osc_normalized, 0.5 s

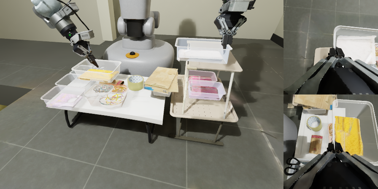R 520 -38 162, 3 57 -82, 100 2 6, 2. L 537 465 267, 51 1 -86, 4 -100 1, 2. Camera 1086 309 450, -79 -20 -58, -24 97 -1

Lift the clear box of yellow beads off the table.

[0.000, 0.000, 0.000, 0.000, 0.000, 0.000, 1.00, 0.178, -0.416, -0.007, -0.002, 0.025, -0.033, 1.00]
